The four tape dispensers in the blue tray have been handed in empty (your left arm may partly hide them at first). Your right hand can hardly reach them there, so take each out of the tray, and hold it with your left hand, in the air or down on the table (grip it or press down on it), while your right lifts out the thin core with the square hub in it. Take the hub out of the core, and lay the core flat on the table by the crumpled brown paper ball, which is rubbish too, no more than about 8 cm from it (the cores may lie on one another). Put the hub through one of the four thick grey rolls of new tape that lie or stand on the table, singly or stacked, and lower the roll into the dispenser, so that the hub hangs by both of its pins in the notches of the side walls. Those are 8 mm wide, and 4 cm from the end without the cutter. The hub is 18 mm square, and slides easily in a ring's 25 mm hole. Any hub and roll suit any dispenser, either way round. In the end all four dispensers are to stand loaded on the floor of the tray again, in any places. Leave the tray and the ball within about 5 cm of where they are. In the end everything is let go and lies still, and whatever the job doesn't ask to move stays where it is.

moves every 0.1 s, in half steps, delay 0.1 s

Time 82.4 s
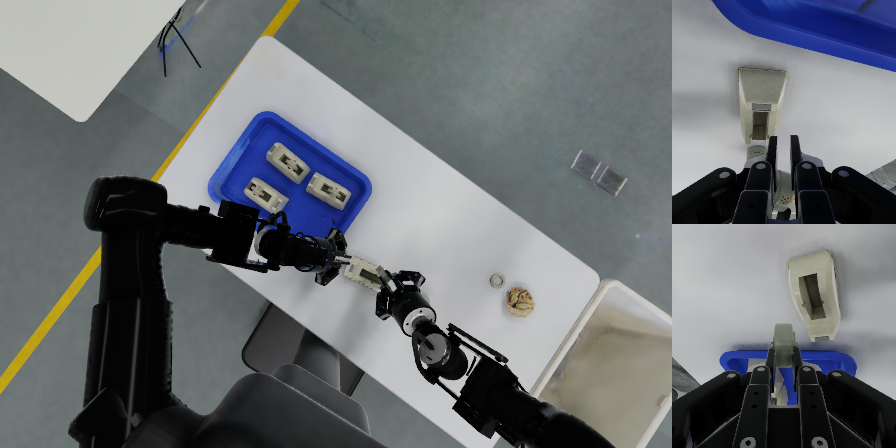C588 R532719222471587541568488573018e576611181 L509722233551586489470506405012e432627254

R484518479501470491490e502516497 L474520494505524538500
R487516483501476494490e504516493 L477516496505520531500e558482509
R489516484501476494490 L483512497503514523500
R489514487500478496490 L489506498501510514500
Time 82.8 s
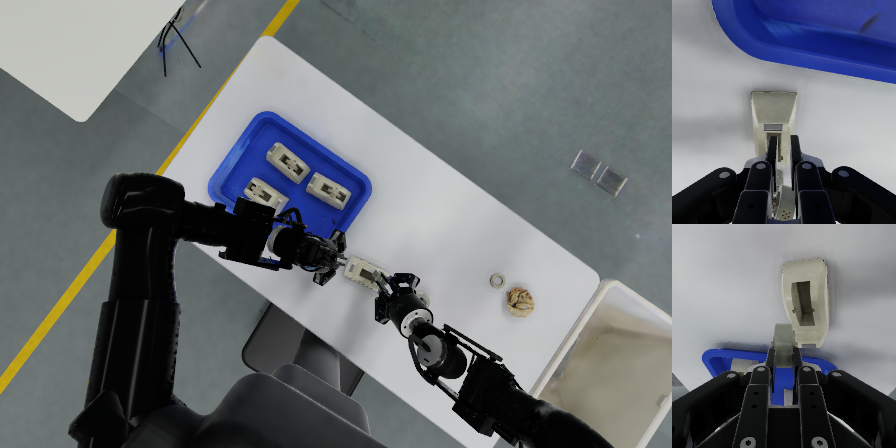C588 R531721220470587538559486580018e576612182 L507725232537592487461503408012e439626255

R491514488501478494490 L493504500501506510500
R491514488501480494490 L496502500501504505500
R493512489500484496490e508516491
R494512490500486496490e509518489
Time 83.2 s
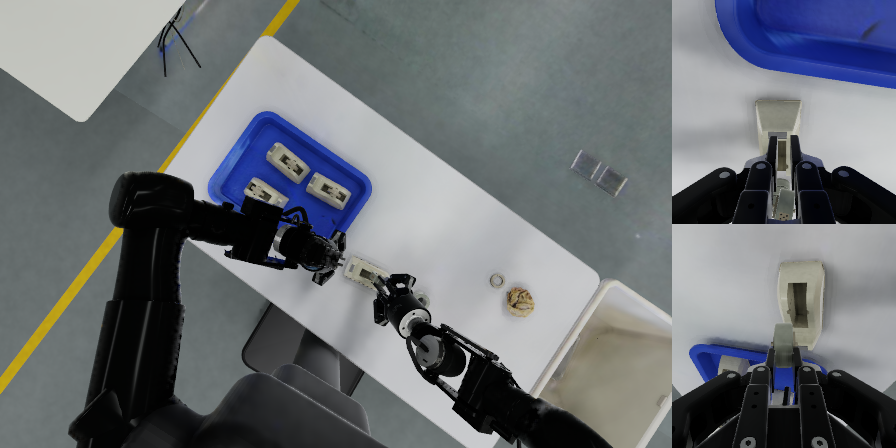C588 R530723219468588536551484585018e575613181 L506725232532594487458501409012e442625256

R495512492499488497490
R499512495501490498490
R499512495501492498490
R499512495501492498490
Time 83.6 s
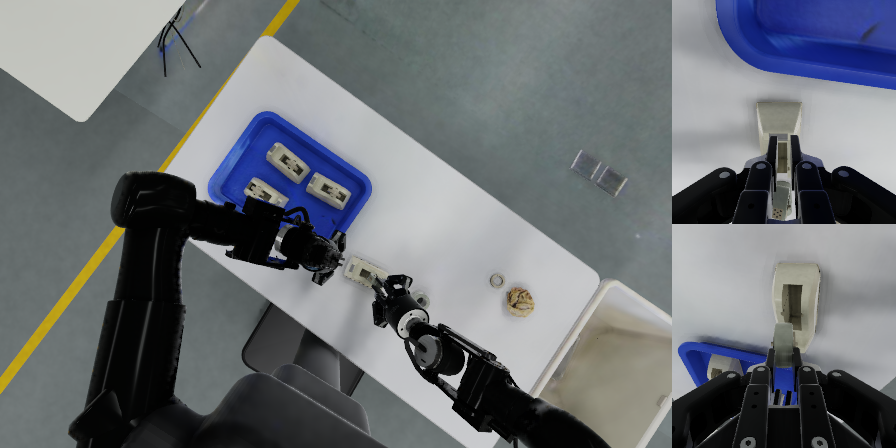C588 R529724218467588534547484587018e576614181 L505726232531594487458501409012e442624256

R499510497501494498490
R499508497e510518487
R499508497e511520486
R498508499
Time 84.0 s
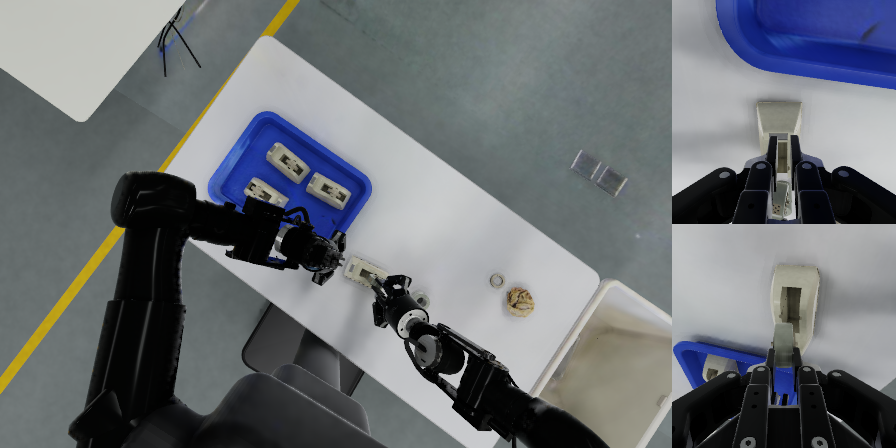C588 R528725218466588533544483588018e576615181 L505725232531594487458501409012e442624256

R503510499501498498490
R503510499
R503510499
R502510501
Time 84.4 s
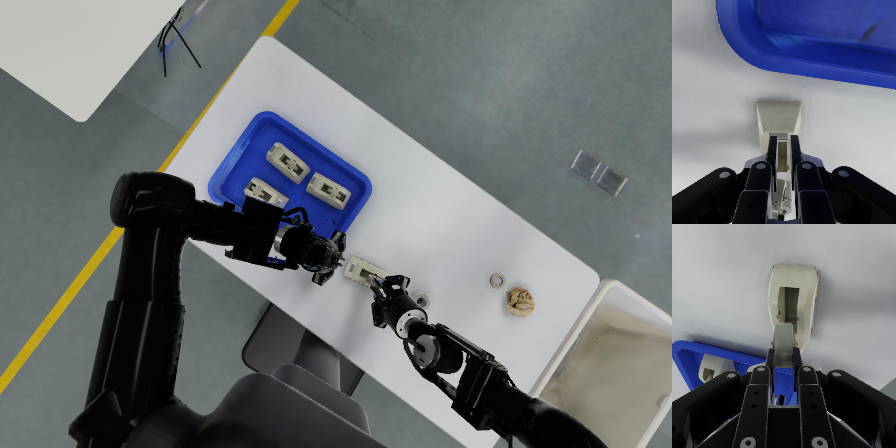C588 R528726218466588533543483589018e577617179 L505725232532594487458501409012e442624256

R502510501e508518486
R502510501e508520486
R500510500501498498490
R504508500
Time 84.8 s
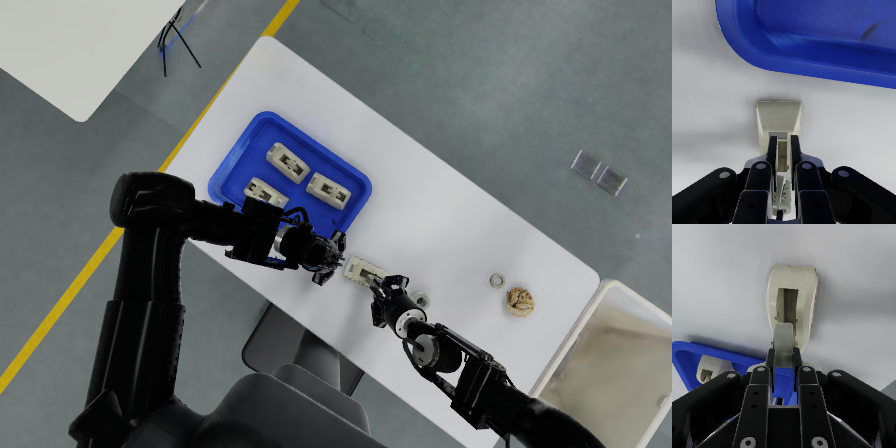C588 R528727217466588533543483589018e577619179 L506725232532594487458501409012e442624256

R504506500
R504504500
R503504502
R503502502
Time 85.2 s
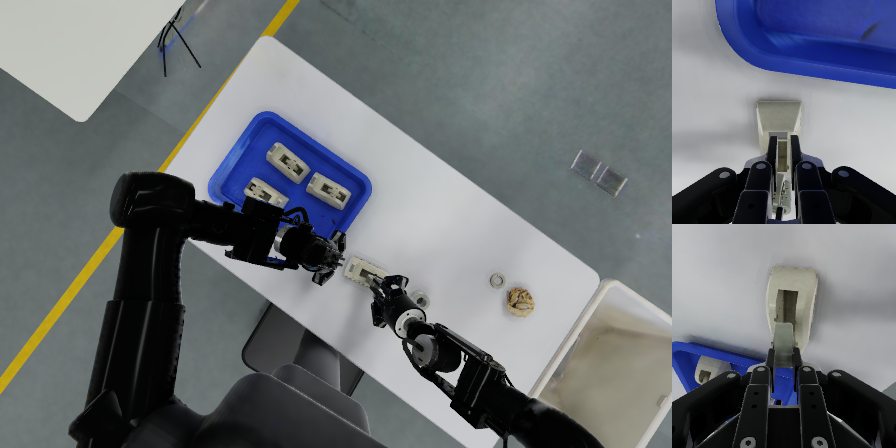C588 R528727217466588533542483589018e577620178 L506725232532594487458501409012e442624256

hold
hold
hold
hold
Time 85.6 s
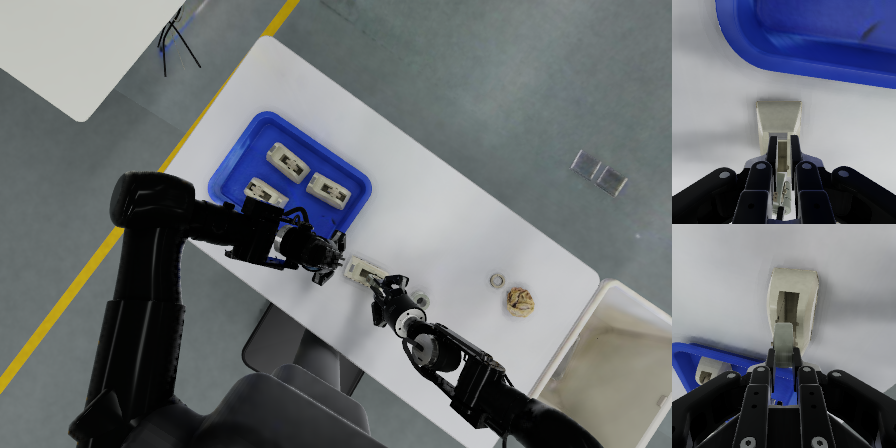C588 R528728218467588533542482589018e577620178 L505725232532594487458501409012e442624256

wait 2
R498504499
R497508501
R497510501
R497512501
R496512500
R497512498e501518491
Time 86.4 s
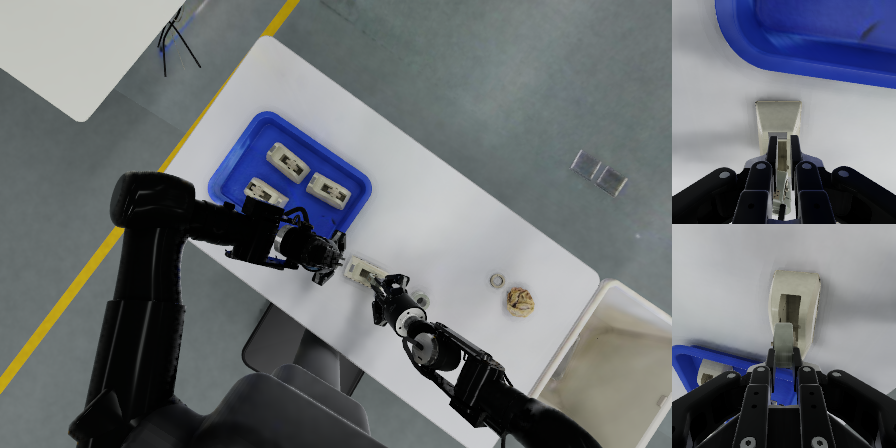C588 R529728218467588534543482589018e577621178 L506725232532594487458501409012e442624256

R495512497496500502490e503518490
R495512497
R498510496493500503490
R499508497493500503490
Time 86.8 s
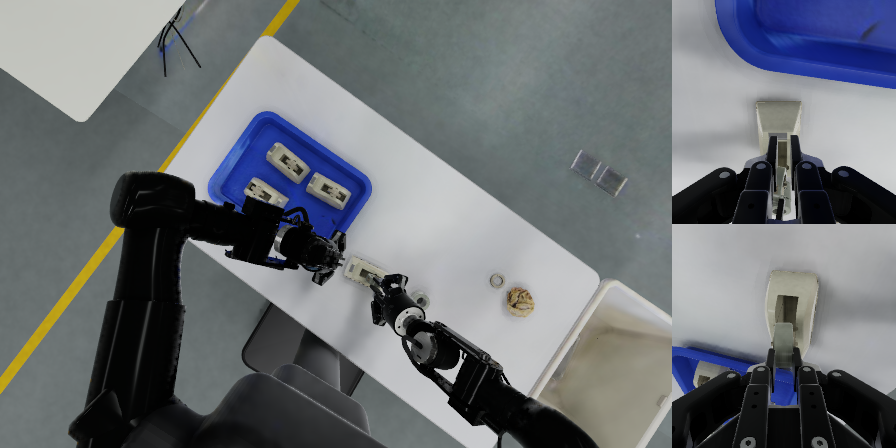C588 R528730218466588533542483589018e577623177 L506725232532594487458501409012e442624256

R498508499491500504490
R500506500490500506490
R499506502487500506490e499508497
R496504502487500506490
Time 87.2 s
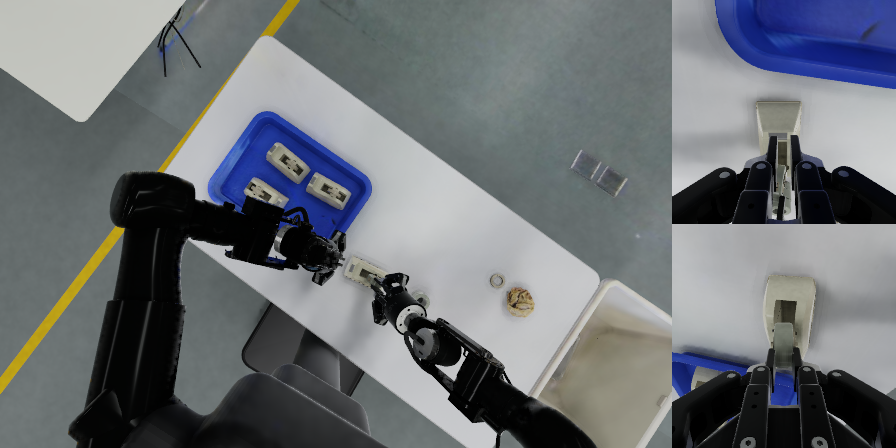C588 R529731217466589529543487589018e577623177 L506725232532594487458501409012e442624256

R497504505487500506490
R500504504487498506490
R500504504486498508490
R497504505486498508490
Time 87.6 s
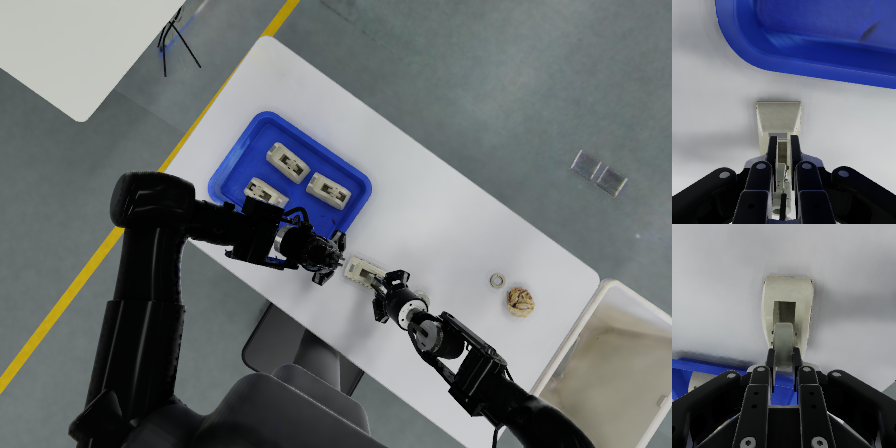C588 R529731218464590525543492590018e577624177 L506725232532594487458501409012e442624256

R497502505485500510490
R497502505486500508490
R495500504489500507490e496512500
R495500504492500505490e497510498
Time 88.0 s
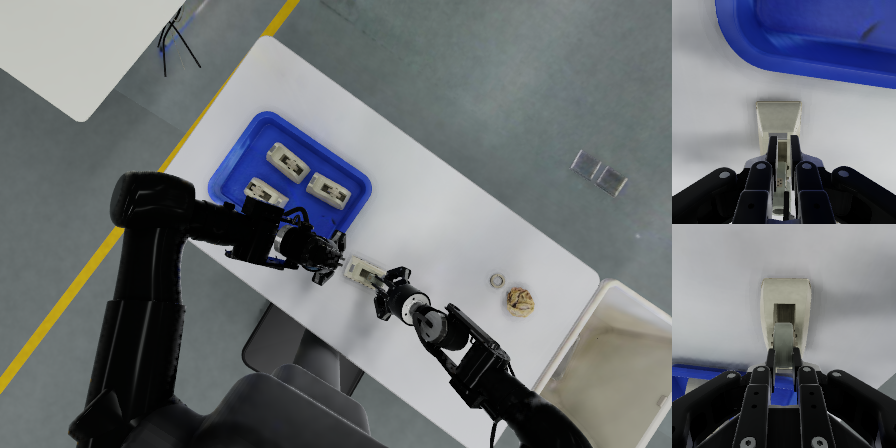C588 R529732218461590520543498590018e576624177 L506725232532594487458501409012e442624256

R495500501495498504490
hold
hold
hold
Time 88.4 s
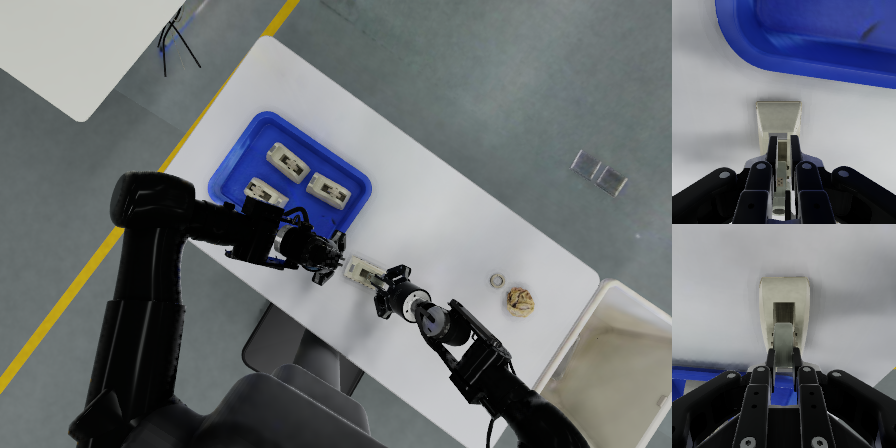C588 R529732219460590518543501590018e576625177 L506725232532594487458501409012e442624256

hold
hold
hold
hold
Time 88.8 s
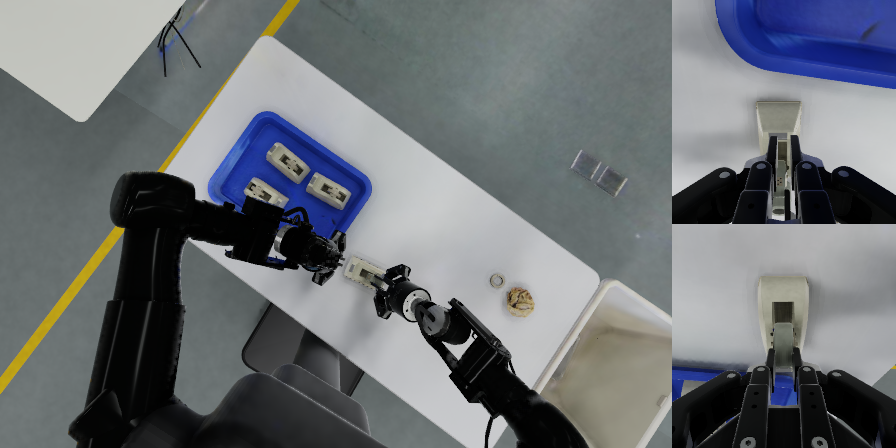C588 R529732219459590517543502590018e576626177 L506725232532594487458501409012e442624256

hold
R502502501 L509506496500500500540
R502504501 L518512490500500500540
R503508502500502500490 L525518485500500500540
R503508502 L526520483500500500530
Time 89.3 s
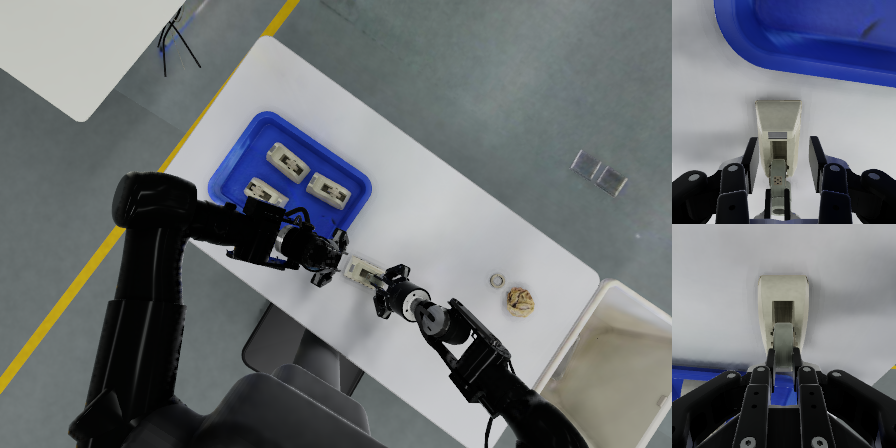C588 R529732219459590517542502591018e576626177 L506726232532594487458501409048e443625256

R504510500 L529520482500500500517
R504510500 L530520481500500500507
R503510499 L529518482
R503510499e502516489 L529518482
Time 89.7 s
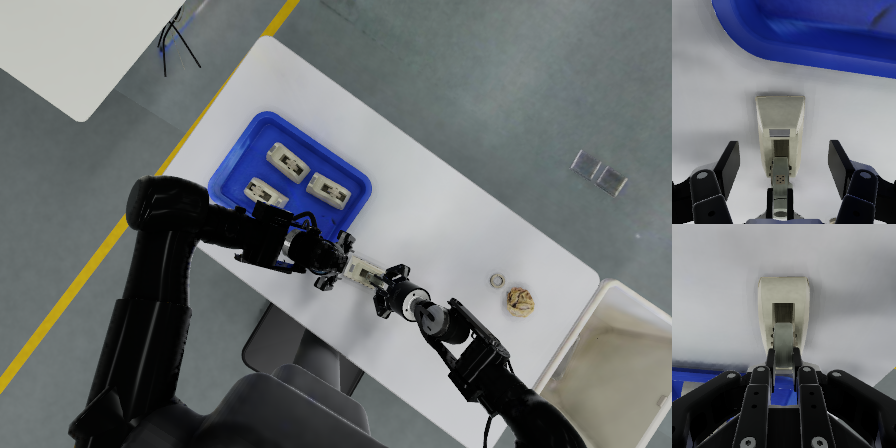C588 R529733219459589518543502590018e575627177 L509728229531594486458501409071e446628255

R503510499e503518488 L526516483
R502508501 L523514485
R504508500 L522514487
R506508501 L519512488
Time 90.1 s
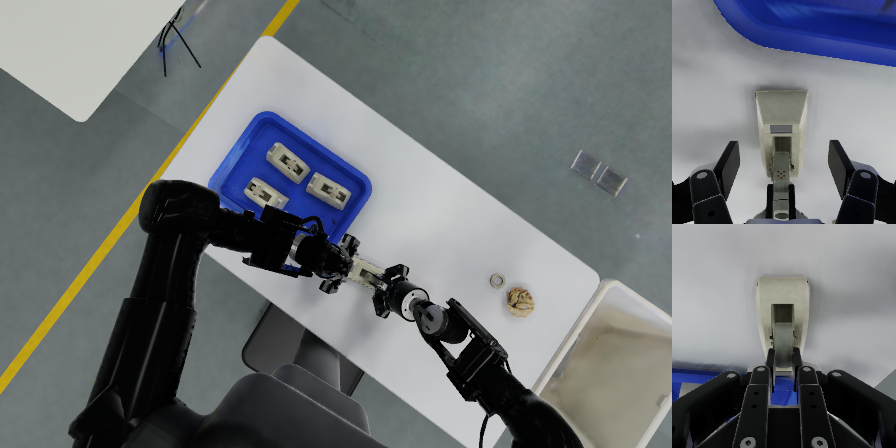C588 R528734219459589518543502590018e575628176 L512730228531594486458501409071e449629254

R506506501 L518512490
R506506501 L518510490
R504506500 L515510490
R503504499 L514510492
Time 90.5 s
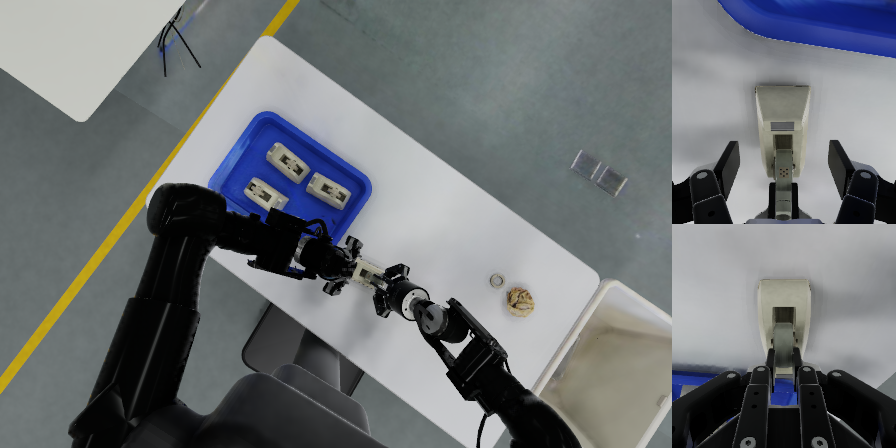C588 R529735219459589518543502590018e575629176 L514731227531594486458501409071e450631253

R503504499 L514508492
R501504498e503512490 L511508493
Re504512489 L511506493
L510506494
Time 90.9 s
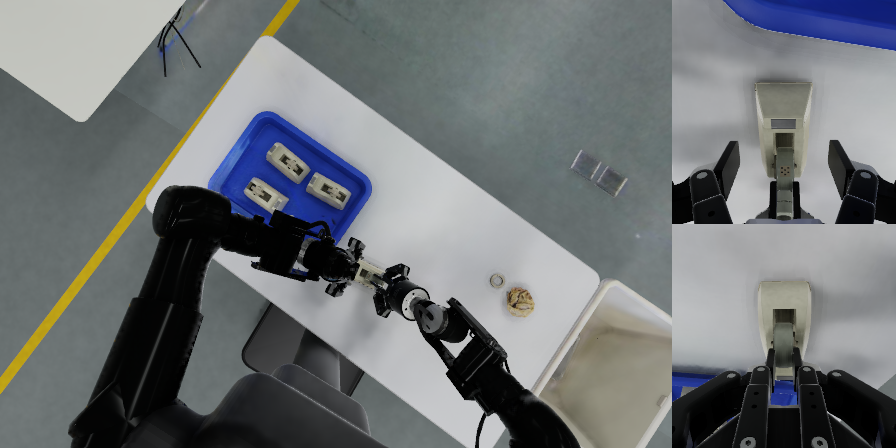C588 R528735219459589518543502590018e575630175 L515732226531594486458501409071e452632252

R504504500 L510506494
R504502500 L510506494
R504502500 L509506496
L508504495
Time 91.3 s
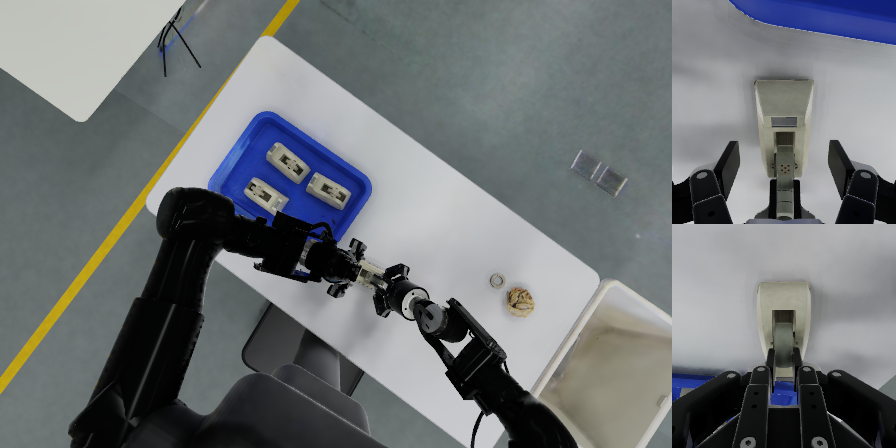C588 R529736219459590518543502590018e576631174 L516733225531594486458501409071e453633252

R500504500 L507504497
R500504500 L505502496
R497506501 L504502498
R497506501e499512495
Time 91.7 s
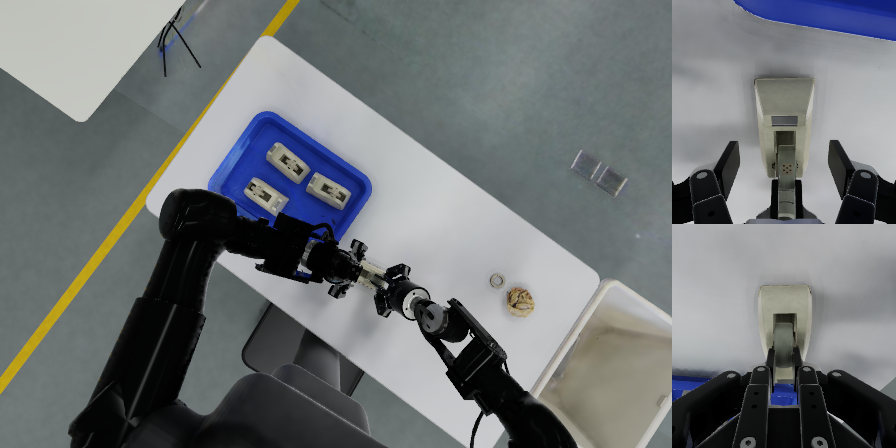C588 R530736219460590518544502590018e576631174 L516733225531594486458501409071e453633251

R495506501e497514493
R493506500
R496504500
R496502500
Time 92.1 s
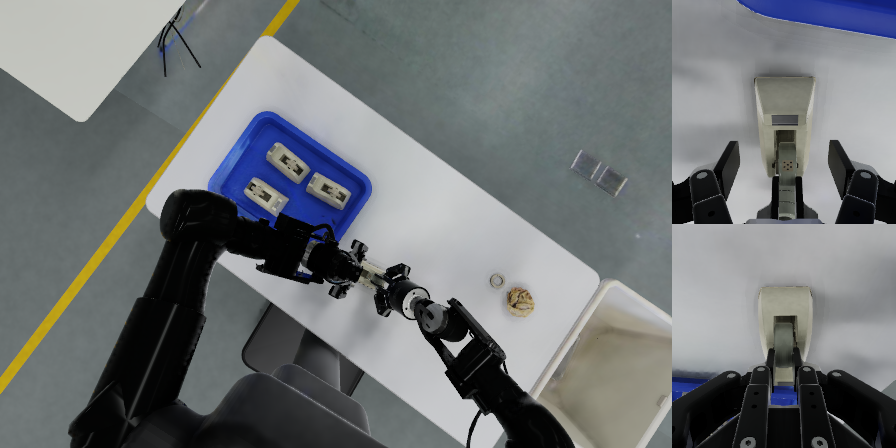C588 R530737219460590518544502590018e576632173 L517733225532594487458501409071e453633251

R496502500
hold
hold
hold
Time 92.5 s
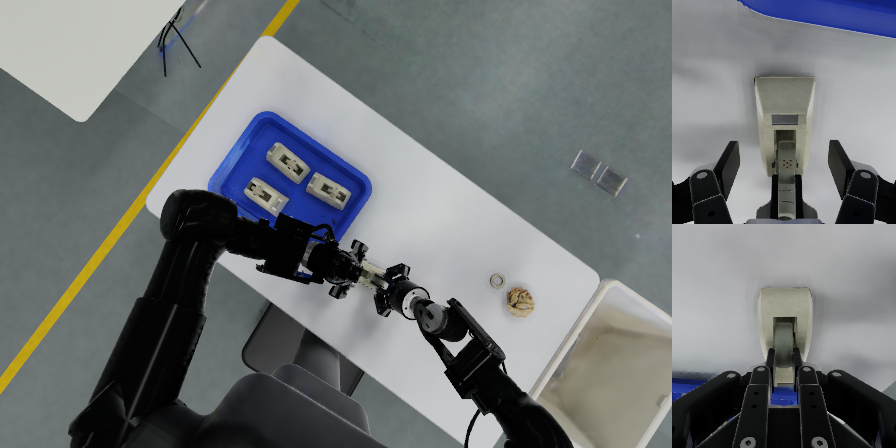C588 R530737219460590518544502590018e576633173 L517734225532594487458501409071e453633251

R496498500
hold
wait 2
R500498500500500500514
R499498502500500500512
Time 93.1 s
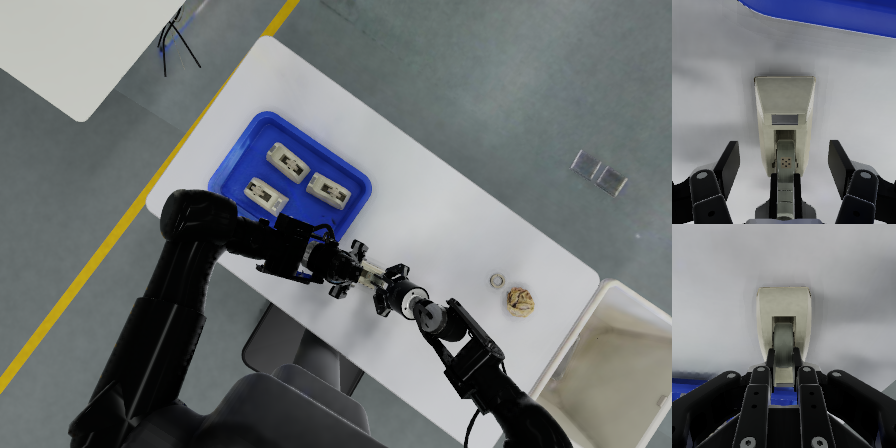C588 R529737219459590518544502590019e575633173 L517734225532594487458501409071e453633251

R501498503501500498510
R502498504
R502500504
R503500502
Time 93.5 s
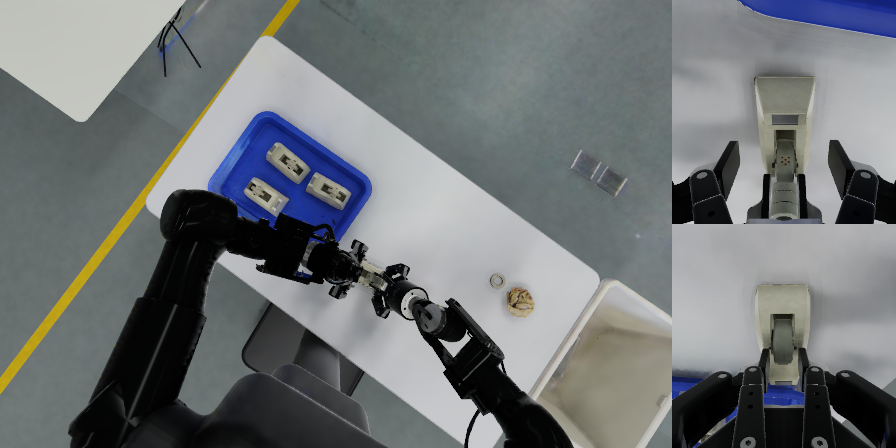C588 R529737219459590518543502590029e575633173 L517733224532594487458501409071e453633251

hold
hold
hold
R505492499
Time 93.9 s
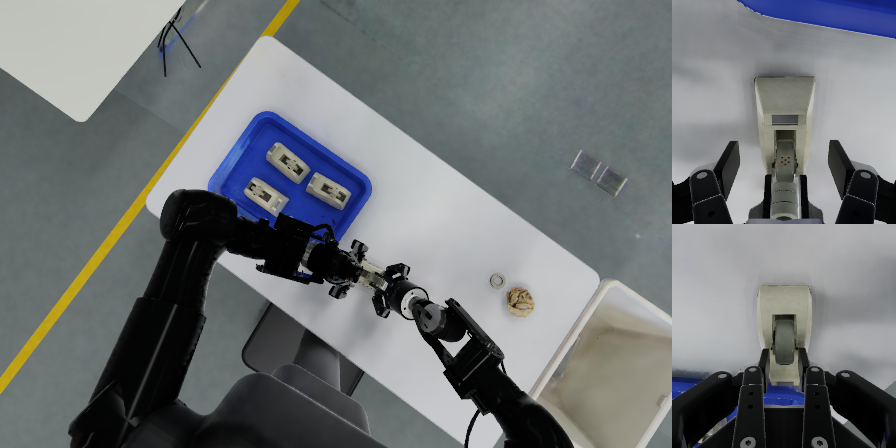C588 R529737219460590518544501590029e575633173 L517733225532594487458501409071e453633251

R509482496
R516476493
R522470490
R525470489
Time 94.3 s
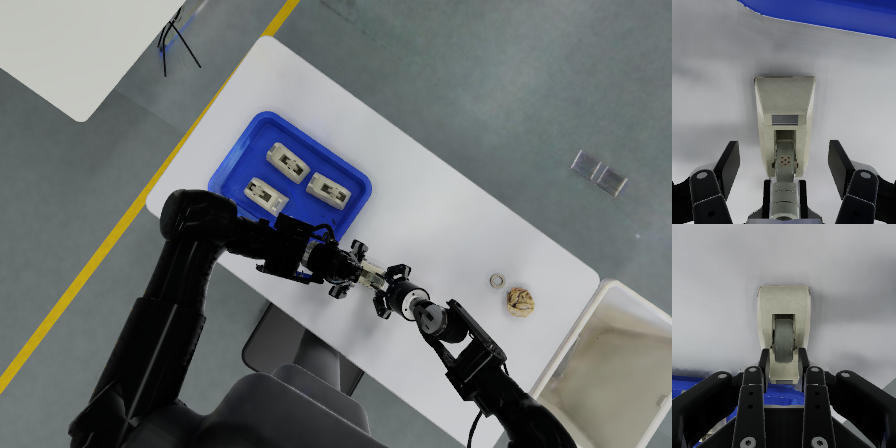C588 R530736218460590518543501590029e577632173 L517733225532594487458501409071e453633251

R529468487
R531470486
R531470486
R534470485
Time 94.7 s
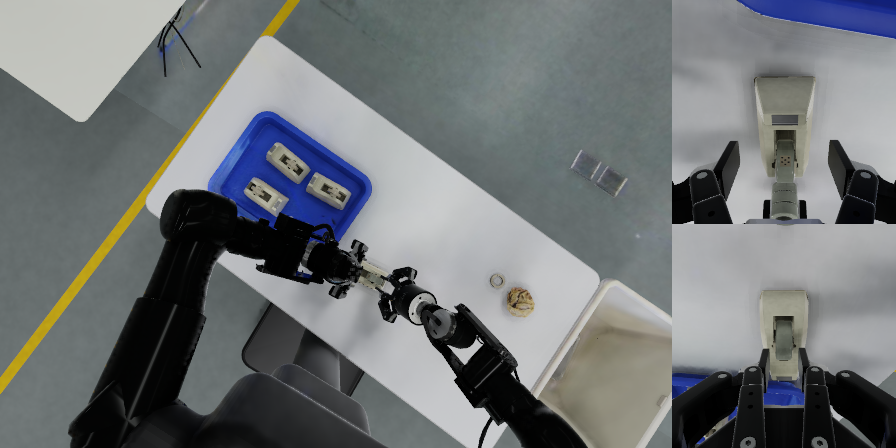C588 R533732217460590518543501590029e580629171 L517733225532594487458501409071e453633251

R534470485
R535470484
R534470483
R535470481
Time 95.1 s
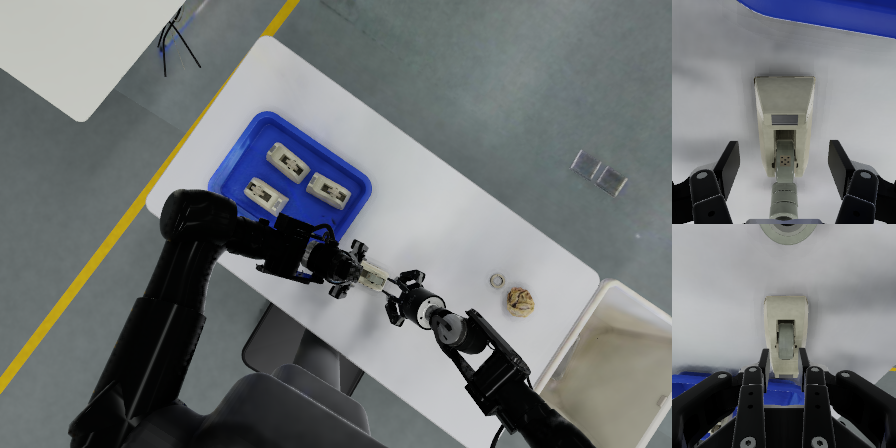C588 R537729216460590518544501590029e583626169 L517733225532594487458501409071e453633251

R535470481
R535470481
R535470481
R525476485
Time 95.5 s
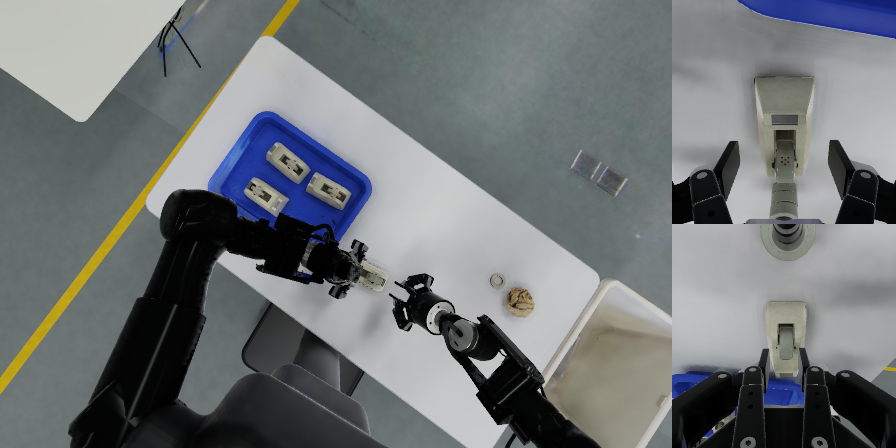C588 R540726214460590518544501590029e586622167 L517733225532594487458501409071e453633251

R519482488
R512488491
R506494494
R505496496
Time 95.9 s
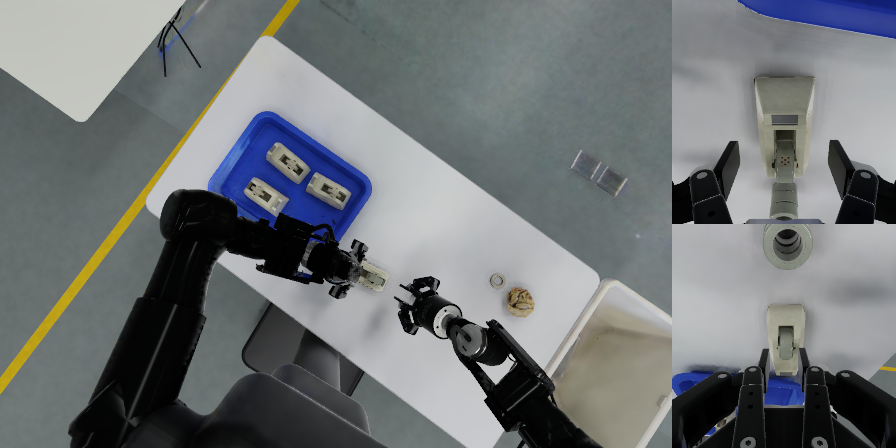C588 R543723213460590518544501590029e588620166 L517733225532594487458501409071e453633251

R502498497
hold
hold
hold
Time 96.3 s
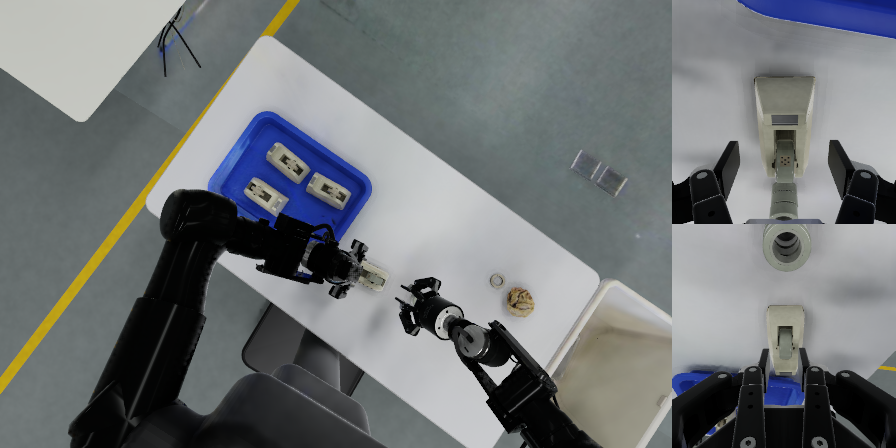C588 R543723212460590518544501590029e589620165 L517733225532594487458501409071e454634251

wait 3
L509514496
L521530492
L526546488
L528560484
L524562484498502499495
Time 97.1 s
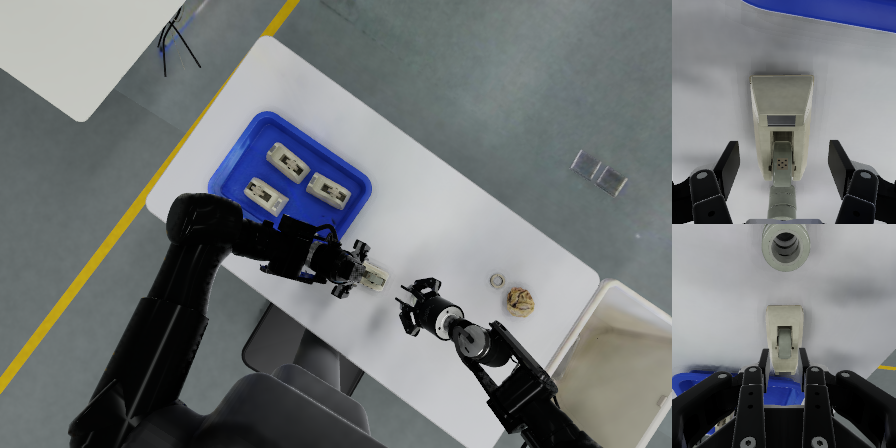C588 R543723212460590518544501590029e589620165 L519736224532594487458502409071e455635250

L520560486498502499495
L516550489
L511540490
L507528492500500500491
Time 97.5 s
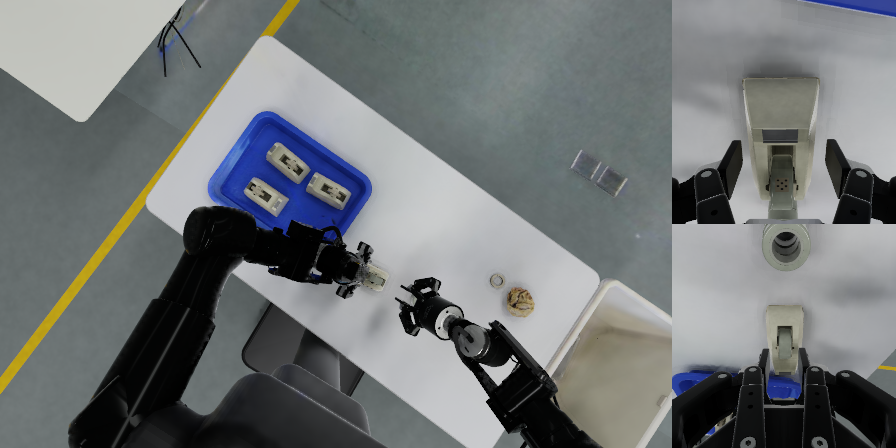C588 R543723212460590518543501590029e589620165 L521742223532594486458501409067e459639246

L504520493500500500491
L503512495500500500494
L501508494
L500506496
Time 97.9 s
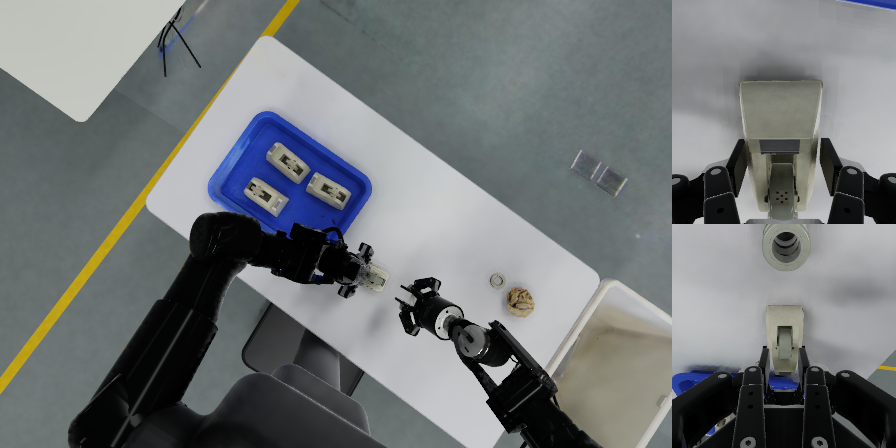C588 R543723212460590518543501590029e589620165 L522745223532594487458502409059e460641245

L500504496
L499504497
hold
hold
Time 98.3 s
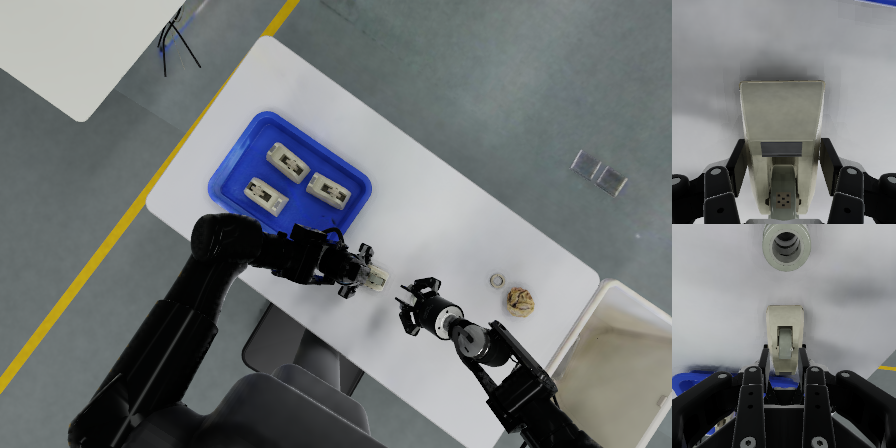C588 R543723212460590518544501590029e589620165 L522745222532594486458501409059e460642244

hold
hold
L500498500500500500460
L500498500500500500460
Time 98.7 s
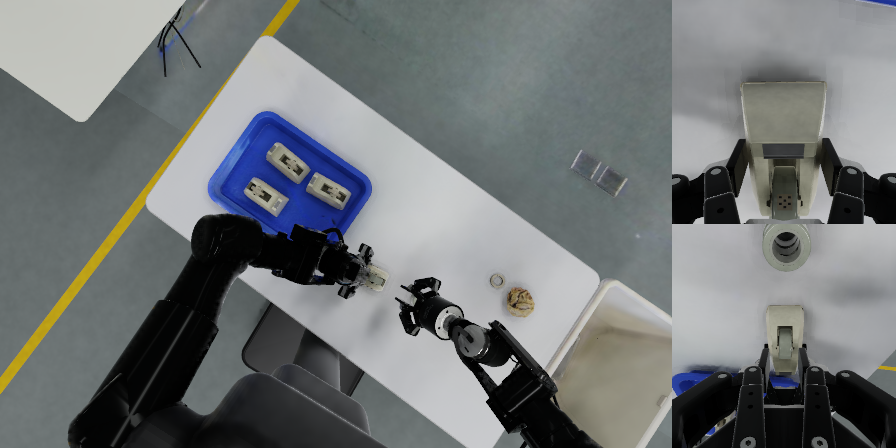C588 R543723212460590518544501590029e589620165 L522745222532594486457501410054e460642244

L500498500500500500460
L500498500500500500460
L500498500500500500460
L499478502
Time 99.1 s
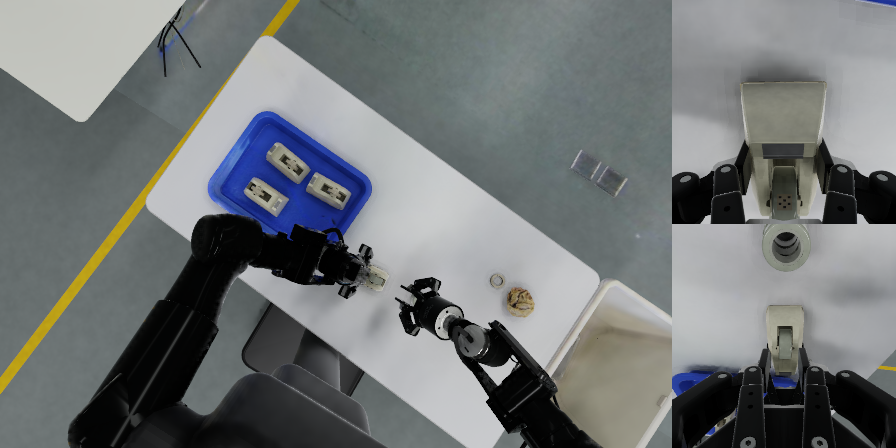C588 R543723212460590518544501590029e589620165 L522745222532594486457501410049e460642244

L498456503
L492442514500502500490
L487434522e463462534
L473440533501506498490e455458536
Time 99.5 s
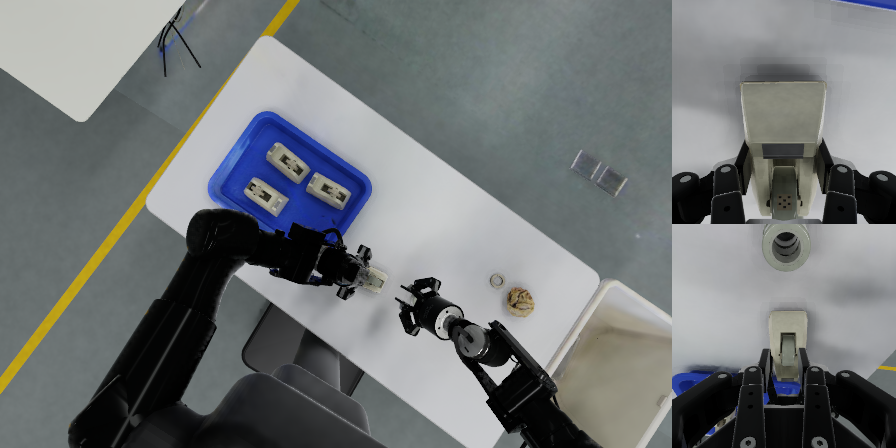C588 R543723212460590518544501590029e589620165 L520741222531594485457500410049e458639247

L460448544501510498490
L448456553501512498490
L439462559501514498490
L434466563501516498490
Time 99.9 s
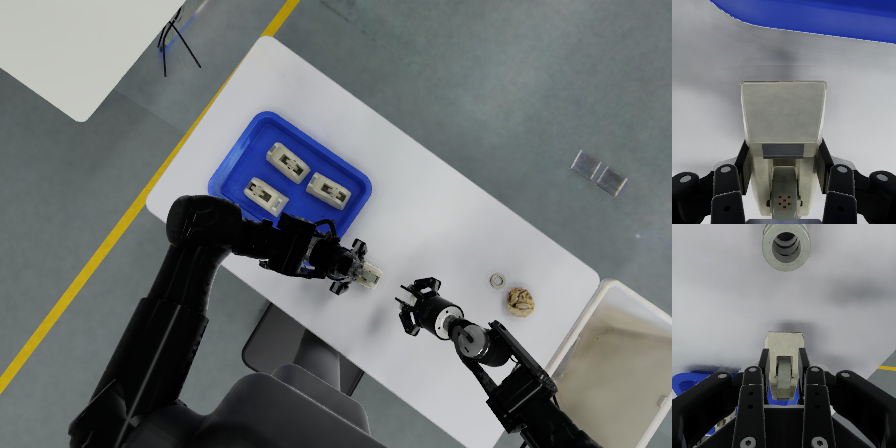C588 R543723212460590518544501590029e589620165 L516736226531594485454501411049e454635250

L429470565500516500490
L428472567500518500490
L425472567500518500490
L424474569500518500490
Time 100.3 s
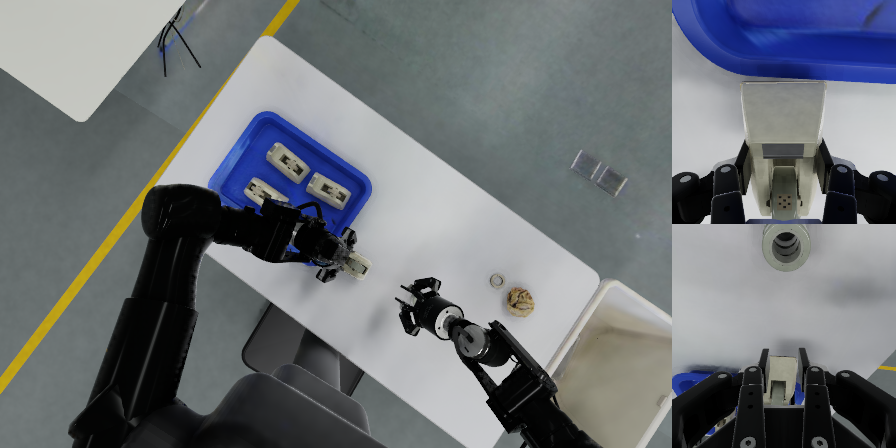C588 R543723212460590518544501590029e589620165 L508733233530594483449501414049e448629254

L421476570500518500490
L421480570501518498490
L421484570501518498490e476450513
L419488573501518498490e483452513
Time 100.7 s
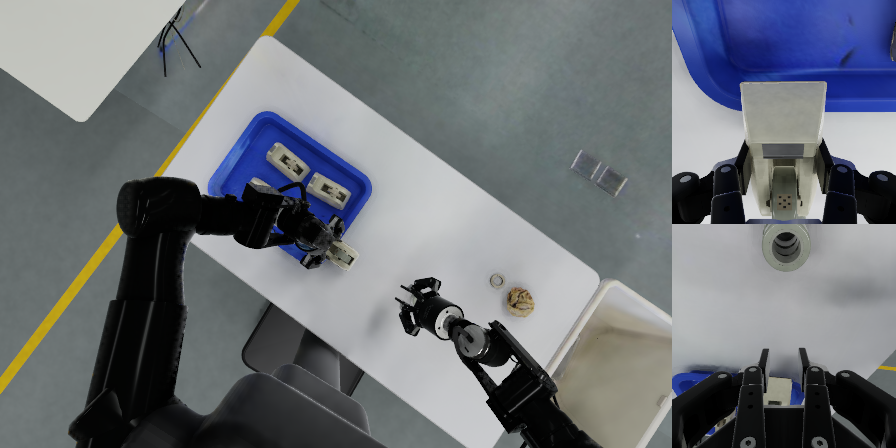C588 R543723212460590518544501590029e589620165 L500731240529594480443500418050e443624256

L419490573500518500490
L419492573500518500490
L421492574500518500490
L423500571503518499490e500476504
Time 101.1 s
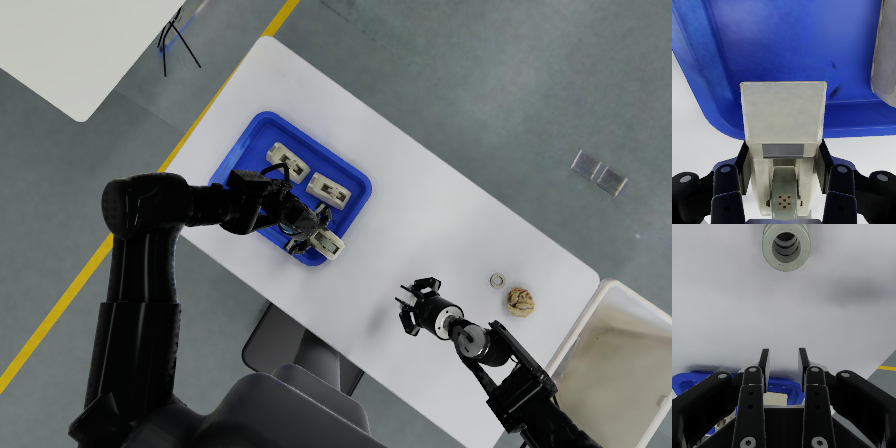C588 R543723212460590518544501590029e589620165 L490730248527594478437500423050e441619257

L427506568503516499490e508484502
L440522558503514499490
L454536547500510500490
L471550534500508500490
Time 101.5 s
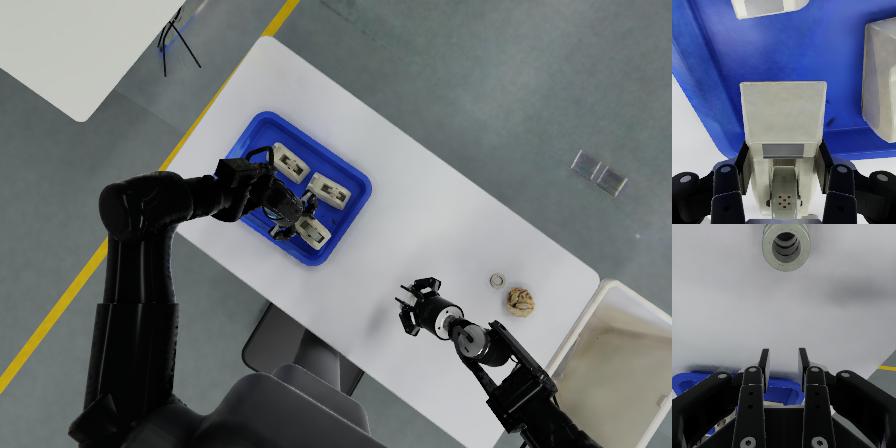C588 R543723212460590518544501590029e589620165 L482731254526594477433501426050e441619257

L481562521
L488562512e537554485
L493558508e536552482
L497550505
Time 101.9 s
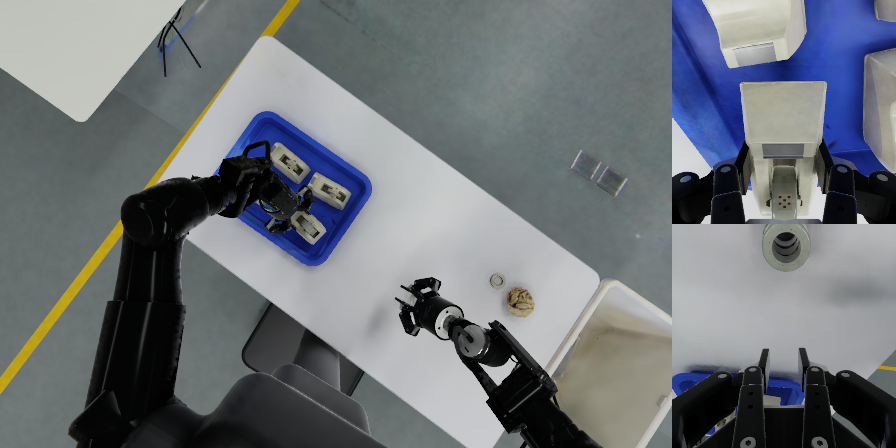C588 R543723212460590518544501590029e589620165 L479737257525594476431500428050e443623256

L501540503
L502532504
L503528502
L503520502
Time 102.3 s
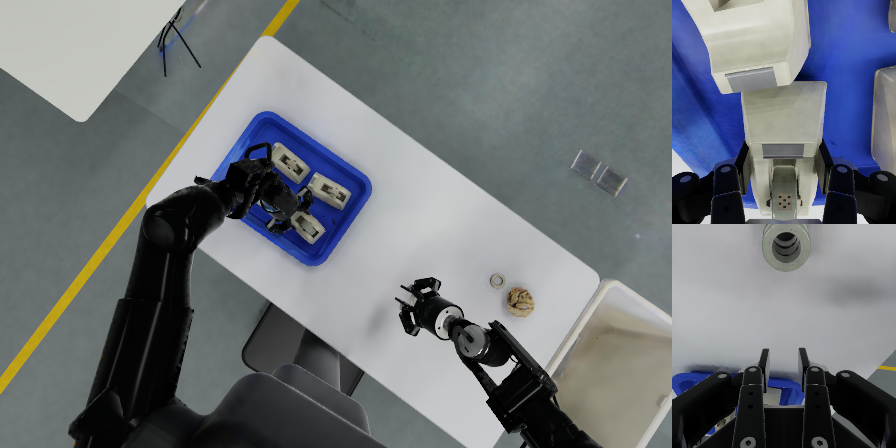C588 R543723212460590518544501590029e589620165 L479742257525594476431500428050e446628254

L503514502
L503508502
L503506502
L502504501501500498518
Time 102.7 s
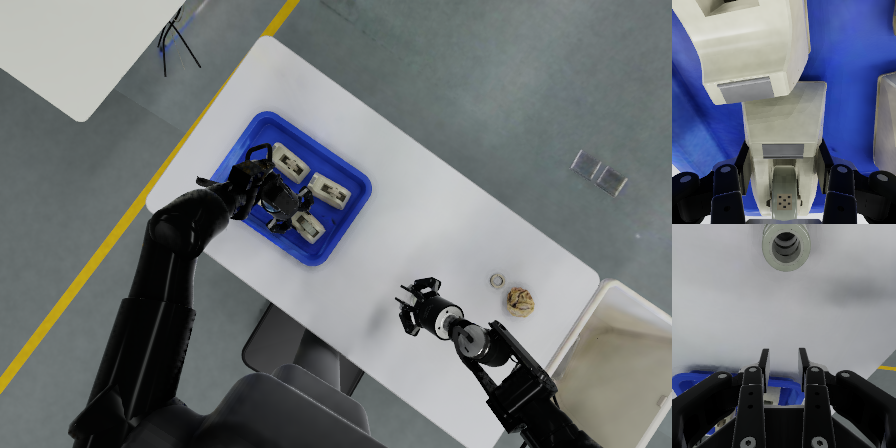C588 R543723212460590518544501590029e589620165 L479744257525594476431500428049e447630254

L502502501501500498518
L502500501501500498515
hold
hold
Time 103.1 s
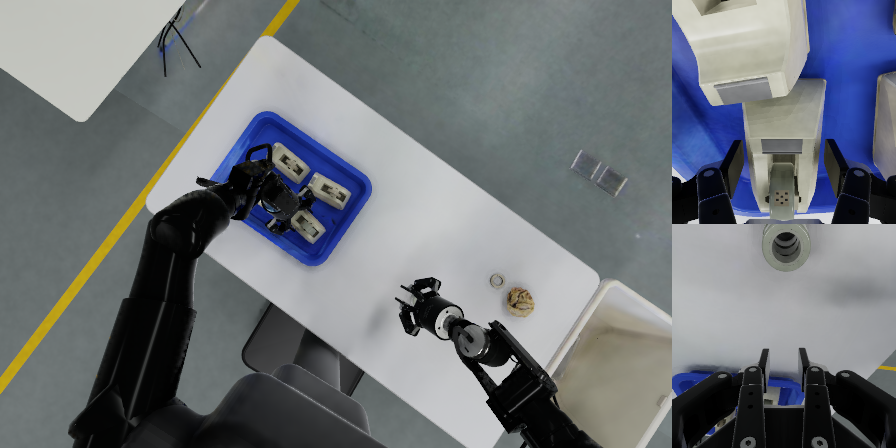C588 R543723212460590518544501590029e589620165 L479744257526594476431501428065e447630253

hold
hold
L495480501
L491458507
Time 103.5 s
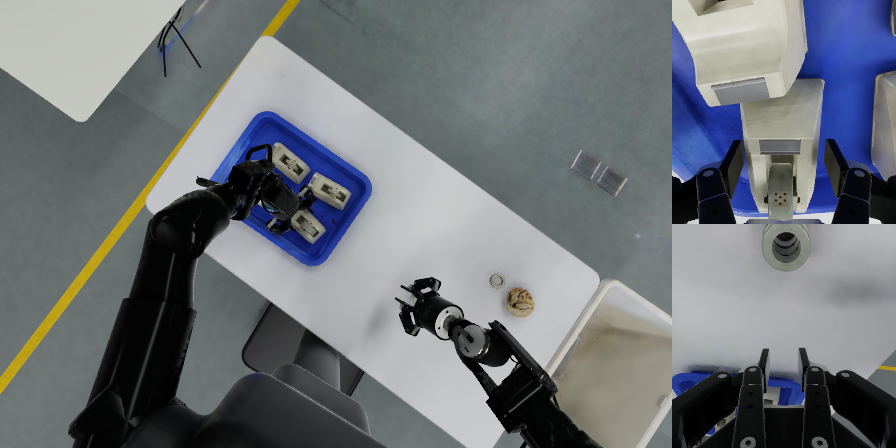C588 R543723212460590518544501590029e589620165 L480744257526594476431501428065e447630254

L489436510500500500507
L490422517502500501507e490416524
L491414515e490408524
L492408514
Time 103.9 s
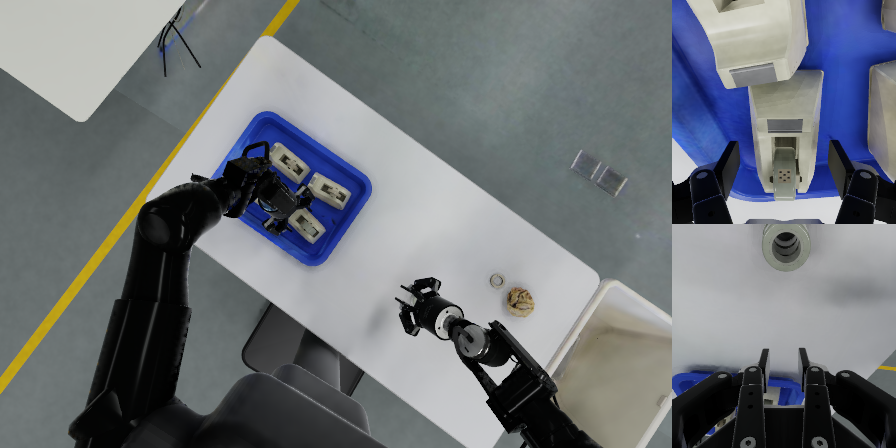C588 R543723212460590518544501590029e589620165 L478737258526594476430501429071e446623256

L494426510
L495446509
L497464505
L499478506
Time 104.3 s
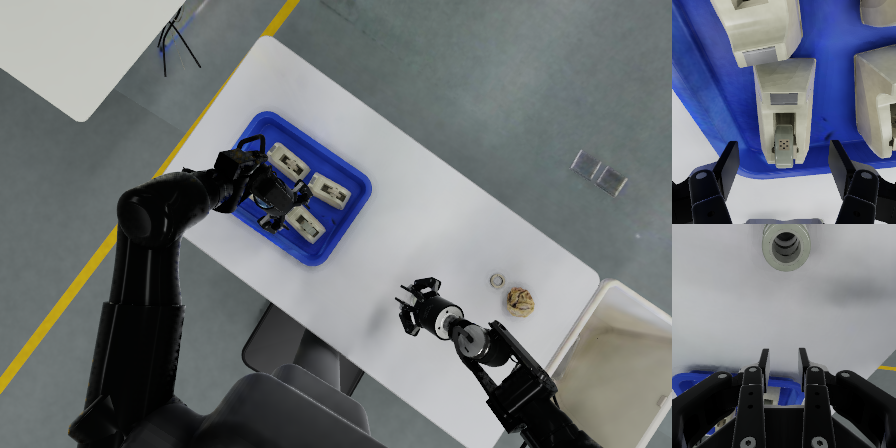C588 R543723212460590518544501590029e589620165 L478730258526594476430501429071e445616258

L500484504
L500490504
L500494504
L500498504
